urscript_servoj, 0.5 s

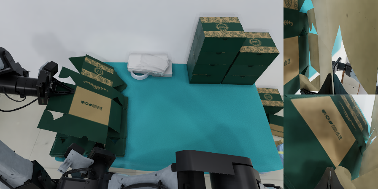R joints 90 130 82 -9 58 4, 143 176 54, 85 28 -45, 53 -51 67, 0. L joints 24 105 69 -84 63 31, 285 271 161, 15 -91 -39, 11 -38 92, 2. Camera -22 6 623, 55 5 -83, 5 -100 -3
servoj([1.5714, 2.2677, 1.4261, -0.1615, 1.0122, 0.0709]) # right
rq_move(255) # right
servoj([0.4154, 1.8347, 1.2006, -1.4732, 1.1020, 0.5382]) # left
rq_move(250) # left

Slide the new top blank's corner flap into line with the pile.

servoj([1.5695, 2.1152, 1.1253, -0.0109, 0.9858, 0.0514]) # right
servoj([0.4154, 1.8347, 1.2006, -1.4732, 1.1004, 0.5382]) # left
rq_move(255) # left
